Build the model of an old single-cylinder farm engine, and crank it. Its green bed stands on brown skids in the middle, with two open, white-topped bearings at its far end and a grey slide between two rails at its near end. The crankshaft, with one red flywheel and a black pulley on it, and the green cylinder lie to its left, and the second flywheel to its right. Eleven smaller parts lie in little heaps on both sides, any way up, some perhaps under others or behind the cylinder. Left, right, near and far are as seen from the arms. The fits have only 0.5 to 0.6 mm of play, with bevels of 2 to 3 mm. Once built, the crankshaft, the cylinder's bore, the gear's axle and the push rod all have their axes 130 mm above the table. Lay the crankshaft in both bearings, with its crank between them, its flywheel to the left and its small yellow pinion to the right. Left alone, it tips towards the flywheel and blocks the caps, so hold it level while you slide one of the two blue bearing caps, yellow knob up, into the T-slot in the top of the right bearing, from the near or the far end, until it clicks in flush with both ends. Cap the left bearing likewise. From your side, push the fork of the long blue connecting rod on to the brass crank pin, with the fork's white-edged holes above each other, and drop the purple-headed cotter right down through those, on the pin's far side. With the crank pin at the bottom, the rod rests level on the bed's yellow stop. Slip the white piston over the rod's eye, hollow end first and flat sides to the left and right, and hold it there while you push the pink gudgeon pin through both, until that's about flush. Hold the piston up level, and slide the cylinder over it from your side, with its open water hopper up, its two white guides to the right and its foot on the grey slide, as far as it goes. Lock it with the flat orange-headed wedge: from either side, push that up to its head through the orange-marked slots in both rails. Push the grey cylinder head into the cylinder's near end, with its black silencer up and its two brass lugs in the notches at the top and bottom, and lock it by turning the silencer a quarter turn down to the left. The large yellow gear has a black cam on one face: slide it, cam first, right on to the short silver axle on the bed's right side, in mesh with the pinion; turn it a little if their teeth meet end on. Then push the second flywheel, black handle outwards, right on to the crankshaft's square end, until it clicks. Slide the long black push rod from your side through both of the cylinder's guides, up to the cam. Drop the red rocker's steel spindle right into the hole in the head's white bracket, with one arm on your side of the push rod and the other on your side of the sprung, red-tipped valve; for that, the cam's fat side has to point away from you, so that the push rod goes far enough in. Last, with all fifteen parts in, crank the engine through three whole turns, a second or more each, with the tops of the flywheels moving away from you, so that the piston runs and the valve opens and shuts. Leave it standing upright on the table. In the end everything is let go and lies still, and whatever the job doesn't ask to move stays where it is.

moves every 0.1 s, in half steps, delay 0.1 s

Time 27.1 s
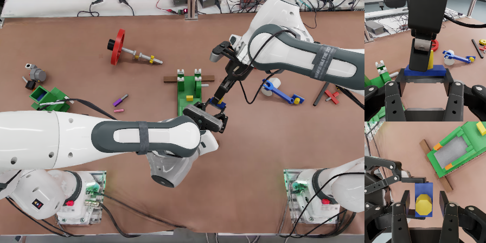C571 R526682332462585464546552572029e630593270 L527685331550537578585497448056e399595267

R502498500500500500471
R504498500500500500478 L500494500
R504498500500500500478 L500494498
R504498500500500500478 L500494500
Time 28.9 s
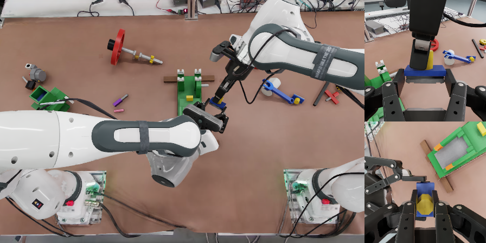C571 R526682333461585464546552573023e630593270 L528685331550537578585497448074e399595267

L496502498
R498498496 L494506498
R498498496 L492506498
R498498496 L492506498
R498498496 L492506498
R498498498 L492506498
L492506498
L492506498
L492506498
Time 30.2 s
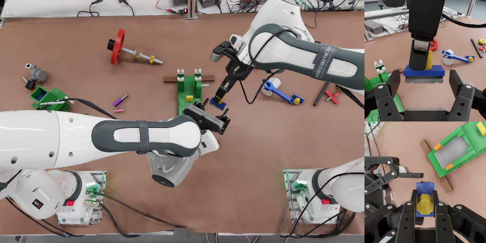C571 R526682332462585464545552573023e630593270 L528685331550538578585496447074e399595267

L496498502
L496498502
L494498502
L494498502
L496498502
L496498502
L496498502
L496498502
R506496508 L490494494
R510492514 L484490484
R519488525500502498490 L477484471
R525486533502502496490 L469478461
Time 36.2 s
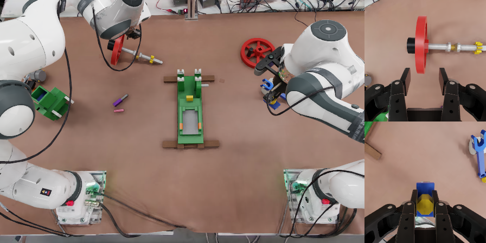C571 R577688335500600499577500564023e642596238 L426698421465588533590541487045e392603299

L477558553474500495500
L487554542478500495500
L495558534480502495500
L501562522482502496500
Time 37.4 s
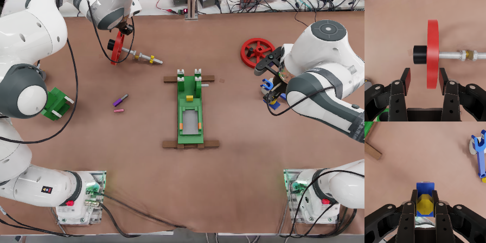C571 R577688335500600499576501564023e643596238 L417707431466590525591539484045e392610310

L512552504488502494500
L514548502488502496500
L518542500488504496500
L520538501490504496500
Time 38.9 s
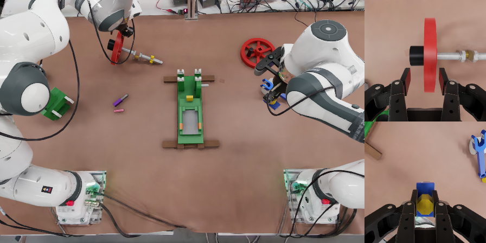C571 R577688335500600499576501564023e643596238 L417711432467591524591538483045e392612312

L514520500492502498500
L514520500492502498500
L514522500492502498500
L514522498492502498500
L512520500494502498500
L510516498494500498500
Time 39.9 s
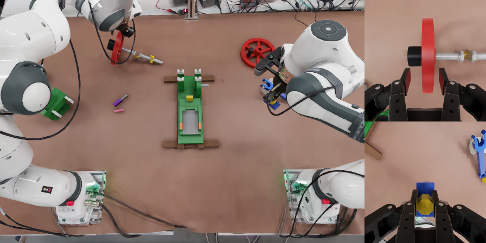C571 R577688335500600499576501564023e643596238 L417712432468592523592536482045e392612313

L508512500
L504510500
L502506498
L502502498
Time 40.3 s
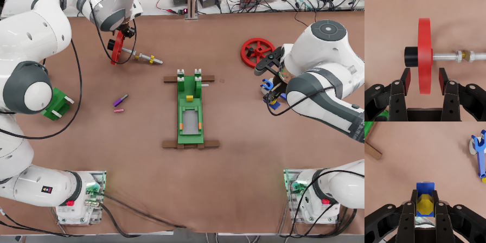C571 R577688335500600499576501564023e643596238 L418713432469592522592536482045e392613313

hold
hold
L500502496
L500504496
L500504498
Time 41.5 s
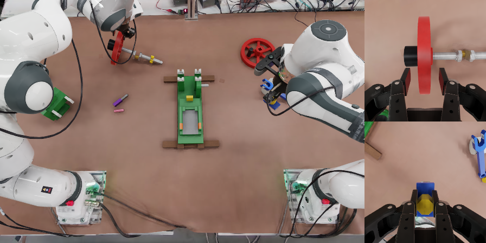C571 R577688335500600499576501564023e643596238 L417714432468593521592536482045e392614314

L490526498
L492528500
L492528500
L492526500
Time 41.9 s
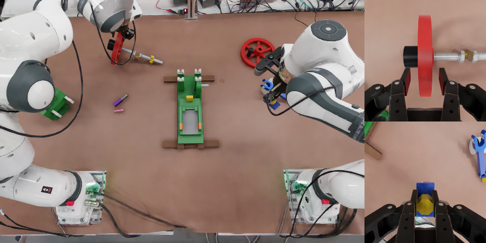C571 R577688335500600499576501564023e643596238 L416717432468593520592535482045e392614315

L494522498
L492520498
L492520498
L492518498
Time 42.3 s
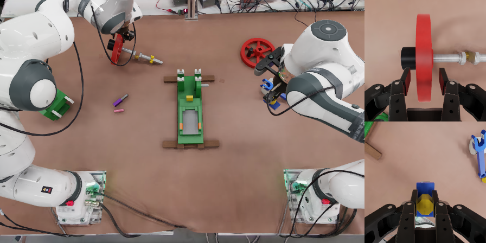C571 R577688335500600499576501564023e643596238 L416720433469593520592535482045e392616316

L492514496
L494510496
L496506496
L496504494
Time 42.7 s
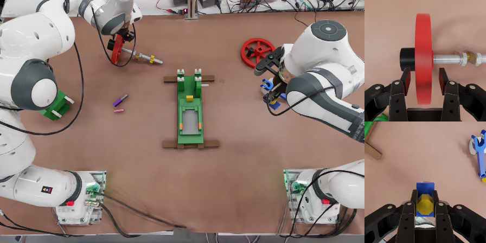C571 R577688335500600499576501564023e643596238 L416721433469593520592535482045e392616316

L496504494
L496504494
L496504494
L496504494
L494502494
L492500494
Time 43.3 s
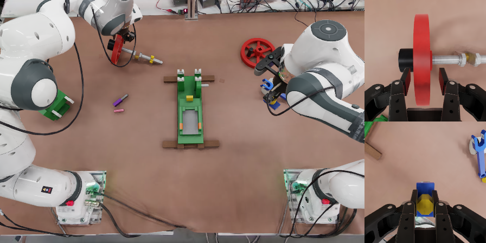C571 R577688335500600499576501564023e643596238 L416722433470593520592534482045e392616316

L492496494
L494492496
L494490496
L494490496
L494490496
L494490496
L494490496
L494490496
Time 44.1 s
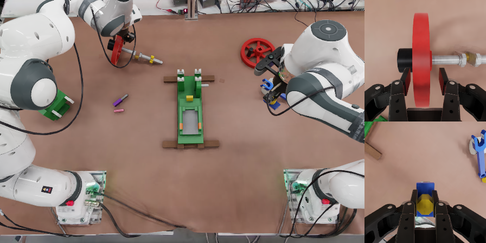C571 R577688335500600499576501564023e643596238 L416723433470593520592534482045e392616316

L494492494
L496492494
L498494496
L498496498
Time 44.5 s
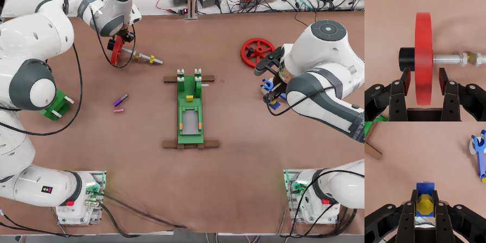C571 R577688335500600499576501564023e643596238 L415722433470593521592534483045e392615316

hold
hold
L498498500502502502460
L500498498502502500460
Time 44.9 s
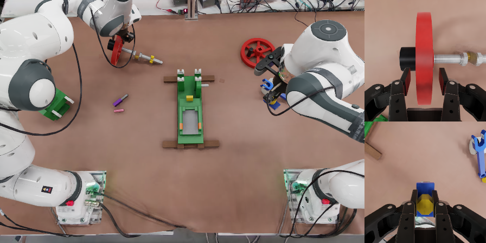C571 R577688335500600499576501564023e643596238 L415722433469593521592535483043e392615316

L500498498500502500460
L500498498500500500474
L502500498500500500477
L502500498500500500477
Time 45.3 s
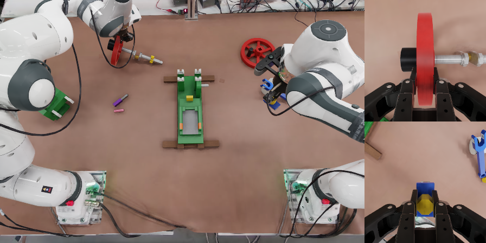C571 R577688335500600499576501564023e642596238 L415722433469593522592535482023e392615315

L502500498500500500477
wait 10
L502488498
L502478498
L502462498
L500448500
L498424498
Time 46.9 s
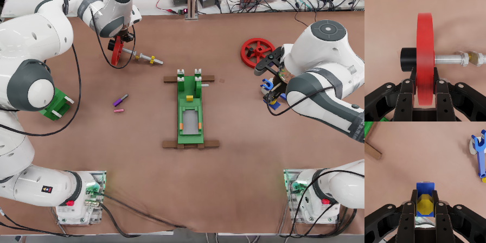C571 R577688335500600499576501564023e642596238 L416722432469593522592535482023e392614315

L496400500500498498490
L507380480500496496490
L521368461500496492490
L540378443500496490490
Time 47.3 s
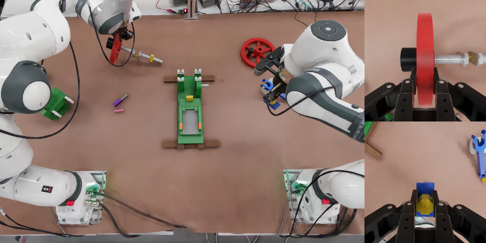C571 R577688335500600499576501564023e642596238 L416712430468592521592535484023e391611311

L550394431498496488490
L554410425498494488490
L537434447498494490490
L543438453498494488490
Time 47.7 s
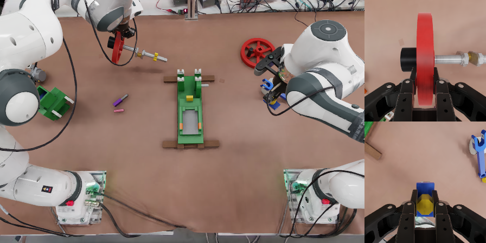C571 R577688335500600499576501564023e642596238 L424702420471594521594532485023e391605303

L551438457498492486490
L565432454498490482490
L553436467498494486490
L559430466498494486490
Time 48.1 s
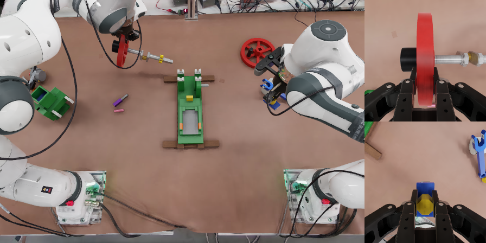C571 R577688335500600499576501564023e642596238 L431699413475595519595527488023e391603299

L565428466498492484490
L575424462497490480490
L561432474498492484490
L565428474496492484490
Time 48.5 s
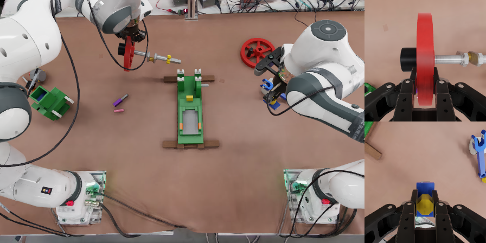C571 R577688335500600499576501564023e642596238 L440694406479596517597522491023e392601295

L571426476496492482490
L585422472495492480490
L570428484496494482490
L577428482496494482490
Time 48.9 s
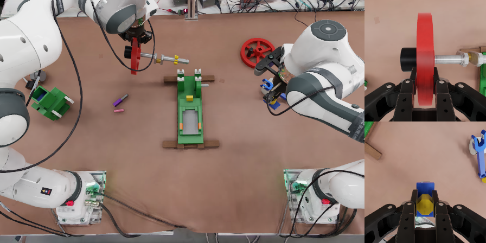C571 R576688335500600499576501564023e642596238 L449690401483598514598518494023e393600293

L581428478495492480490
L591426472493492478490
L599426467491492476490
L603428463491492476490
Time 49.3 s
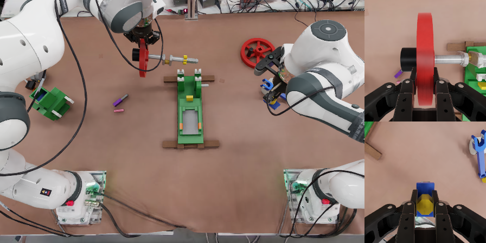C571 R576688335500600499576501564023e642596238 L457687395488599511599512498023e394600293

L589434468491494478490
L585442468491494480490
L583450466491494480490
L575466470490496482490
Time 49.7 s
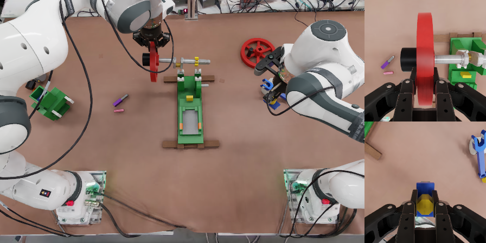C571 R576688335500600499576501564023e642596238 L468685388493599508600507501023e396600292

L567480474492496482490
L550494485494498486490
L538508499496498486490
L532502509496500486490
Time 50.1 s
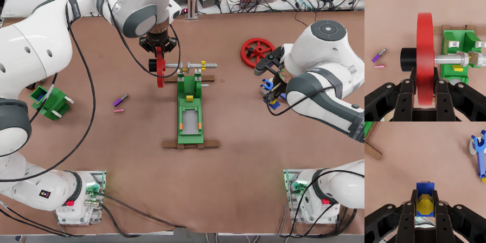C571 R576688335500600499576501564023e642596238 L472688383495600505600505501023e397600291

L530502515496500486490
L530498517498500486490
L530492519498498486490
L530490519498498486490
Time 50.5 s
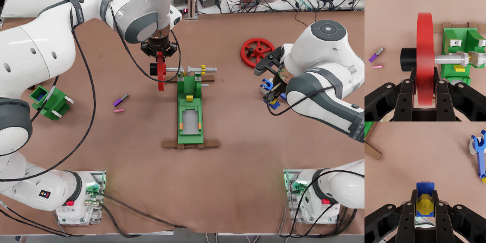C571 R576688335500600499576501564023e642596238 L473692383495600505600505501023e397600292

L528488519498498486490
L527486521498500486490
L527488521498500488490
L525492521498500488490
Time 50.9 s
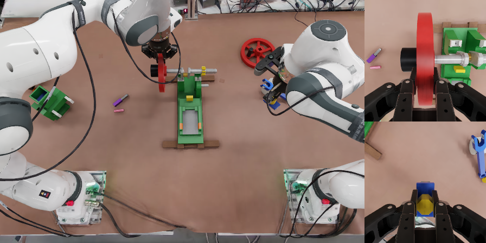C571 R576688335500600499576501564023e642596238 L473693383495600505600505501023e397601292

L525494521498500488490
L525494521498500488490
L526492519498500488490
L526492519498500488490
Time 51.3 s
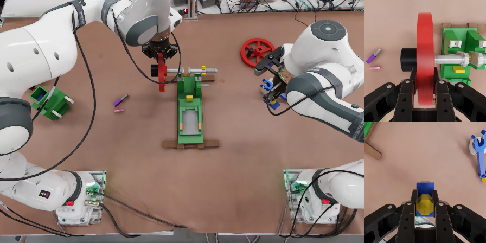C571 R576688335500600499576501564023e642596238 L473694383496600505600504501023e397601292

L526492519498500488490
L524492517498500488490
L524492517498500488490
L524492517496500490490
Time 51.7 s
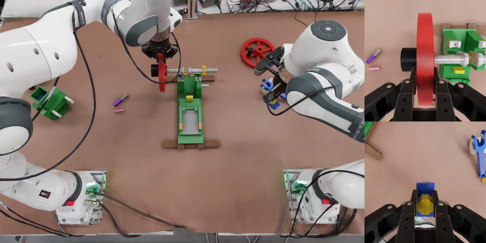C571 R576688335500600499576501564023e642596238 L473694383496600506600504501023e397601292

L524492517496500490490
L524492517496500490490
L524492517496500490490
L524492517496500490490
L524492517496500490490
L524490517498500490490
L522490515498500492490
L520486513498502494490
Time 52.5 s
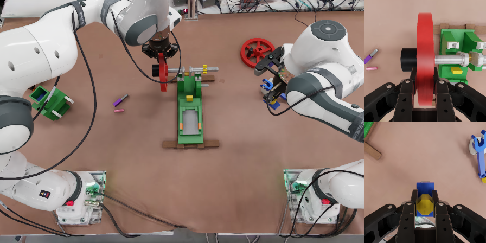C571 R576688335500600499576501564023e642596238 L474695384499600505600501503023e397601293

L518484508
L516480506
L514478504
L514476504
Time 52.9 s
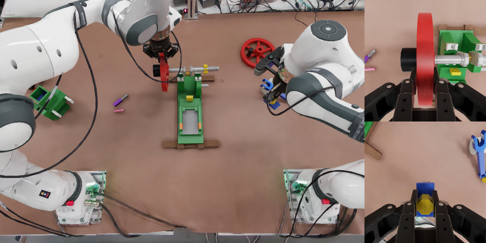C571 R576688335500600499576501564023e642596238 L475696385499600504600501503023e397602294

L514476504
L514490502
L512502500502504498490
L512510500
L510508500
L506506500
L502500502
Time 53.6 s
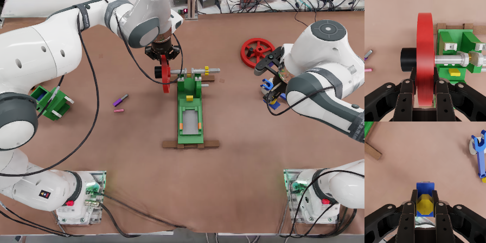C571 R576688335500600499576501564023e642596238 L476700384500600503600500502023e398602295

L500498504
L500496504
L500498504
L500500504
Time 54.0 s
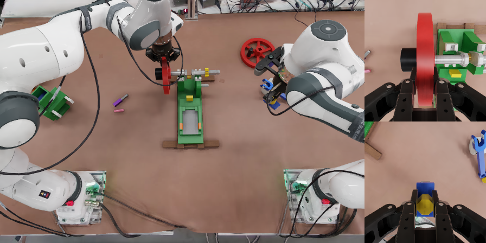C571 R576688335500600499576501564023e642596238 L476702384500600503600500502023e398603296

L500494504
L500490504
L500484504
L500480504
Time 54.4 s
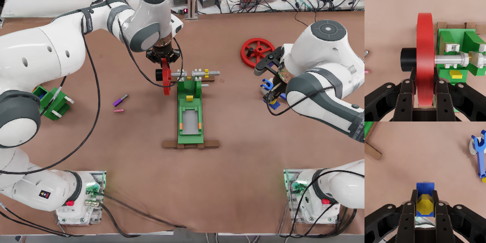C571 R576688335500600499576501564023e642596238 L476704384500600503600500502023e398603296

L500480504
L500480504
L498480504
L496480504
L494482502
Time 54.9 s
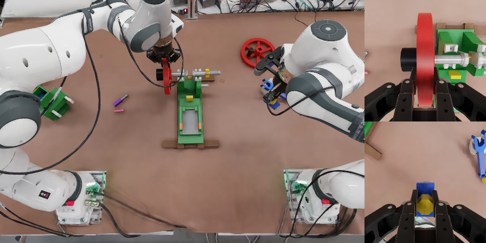C571 R576688335500600499576501564023e642596238 L477703384501600504600499502023e398603296

L494484502
L494490500
L494492500
L494494500
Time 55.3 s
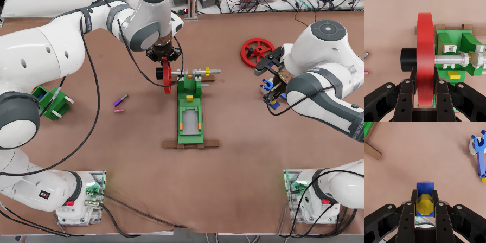C571 R576688335500600499576501564023e642596238 L477702385501600505600499502023e398602295

L494494500
L494494500
L494494500
L494494500
L494496500
L494496498
L496498498
L496500498
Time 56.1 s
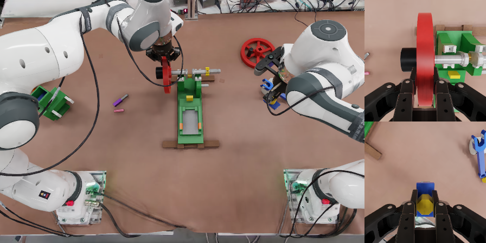C571 R576688335500600499576501564023e642596238 L476701385501600505600499502023e398602295

L496502498
L496502498
L496502498
L496502500
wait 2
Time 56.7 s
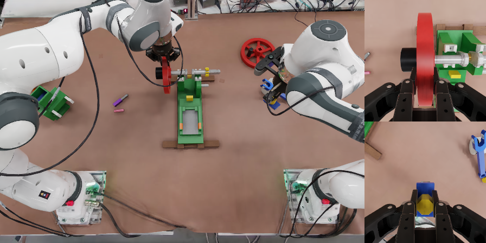C571 R576688335500600499576501564023e642596238 L476701385500600505600500501023e398602295

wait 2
L498504500
L500508500
L500516500
L500522500
L500532500
L502540500
L506536502
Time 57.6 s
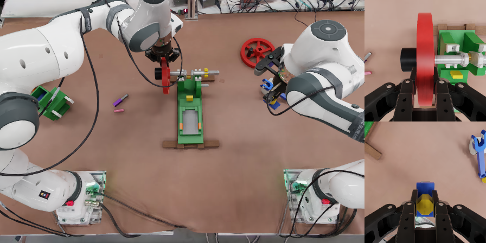C571 R576688335500600499576501564023e642596238 L475703384499600505600500501023e398602295

L506538504
L506538506
L504534506
L504538504
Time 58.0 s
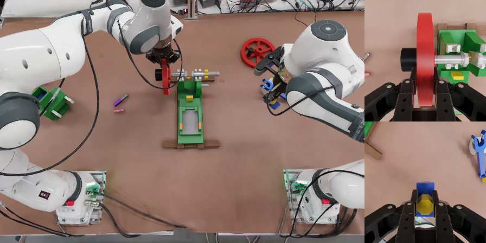C571 R576688335500600499576501564023e642596238 L476705384500600505600500501023e398603295

L504542504
L502544502
L502546502
L502542500
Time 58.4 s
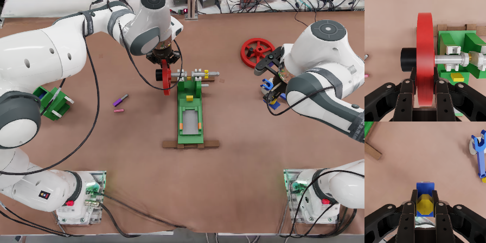C571 R576688335500600499576501564023e642596238 L476707385500600506600500501023e399603296

L502536500
L502530500
L502526500
L502524500
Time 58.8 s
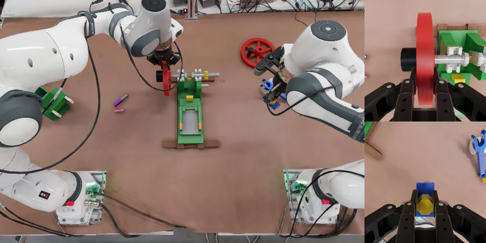C571 R577688335500600499576501564023e642596238 L476708385500600505600500500023e399603297

L502522500
L502522500
L502516500
L502510500
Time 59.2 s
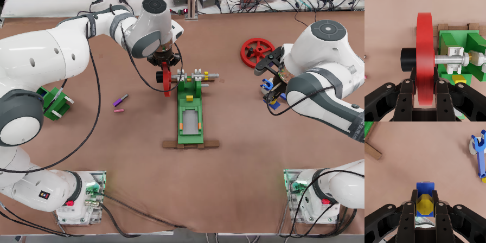C571 R576688335500600499576501564023e642596238 L476711385500600505600500500023e399604297

L502506500
L502504500
L502504500
hold
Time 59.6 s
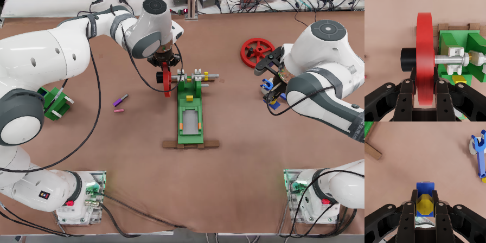C571 R576688335500600499576501564023e642596238 L476711385500600505600500501023e399604297

hold
hold
hold
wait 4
R494522502
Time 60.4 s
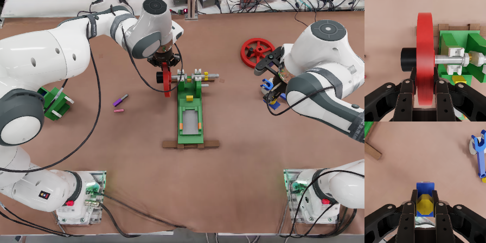C571 R576688335500600499576501564023e642596238 L476711385500600505600500502023e399604297

R486542506
R474568509502504500490
R464588513504506502490
R468580509502506502490
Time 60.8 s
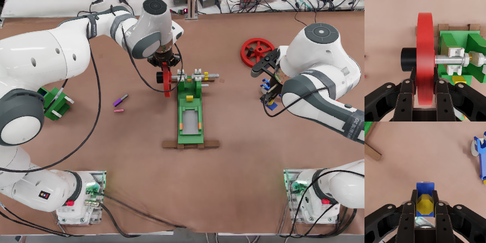C571 R574694336501600499576500565023e640595242 L476711385500600505600500502023e399604297

R468582507504510502490
R466582509506512504490
R464584509508514506490
R472592509508516506490
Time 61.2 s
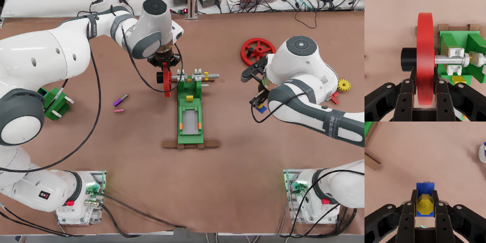C571 R567707338500600501579500561023e635593250 L476711385500600505600500502023e399604297

R478598509510520506490
R486598510510522506490
R496602510512524506490
R504602512514524506490
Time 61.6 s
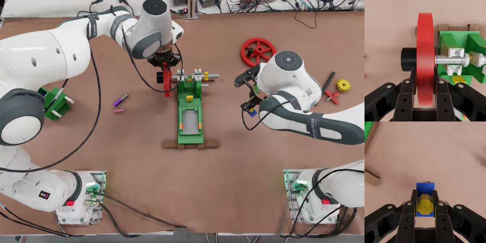C571 R564719339497600504584501554023e632593258 L476711385500600505600500502023e399604297

R510600512516524504490
R516600512516526504490
R520600511516526506490
R516576506512520506490
